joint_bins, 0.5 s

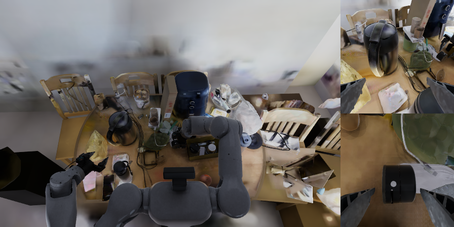R joints 13 -85 -64 -76 79 2 27, 439 -5 50, 2 34 -94, 98 16 8, 60. L joints -2 55 6 -127 -63 25 -46, 249 403 305, 75 -32 -57, -37 -93 3, 83. Camera -148 17 1300, 55 2 -83, -1 -100 -2

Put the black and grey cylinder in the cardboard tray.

123 126 128 133 128 128 128 187 128 128 128 128 128 128 128 255
